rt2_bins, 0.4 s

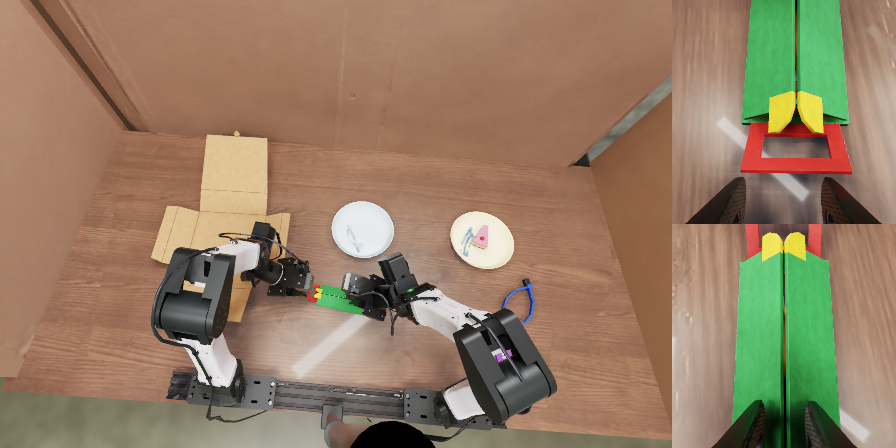R 239 -23 33, 10 62 -78, 99 -15 1, 21. L 262 116 22, -8 -68 -73, -99 13 -1, 36. Camera 17 28 932, 44 2 -90, 8 -100 2

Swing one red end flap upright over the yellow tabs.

0 128 128 128 128 128 128 203 128 124 135 128 128 128 158
